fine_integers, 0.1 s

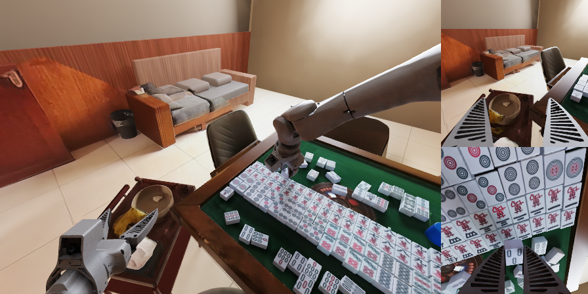R 606 -264 48, 34 -27 -90, 83 53 16, 35. L 342 269 141, 93 2 -37, 2 -100 -2, 119. Base. Camera 49 25 583, 81 0 -59, 0 -100 0
60630,-26371,4787,13361,23358,-954,3460,34248,26884,14113,-25781,-27,-17481,11854,0,0,0

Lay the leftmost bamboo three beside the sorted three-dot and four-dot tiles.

57892,-24825,4723,12930,23655,-829,2867,34250,26886,14094,-25784,-27,-17476,11844,-21,6,-4
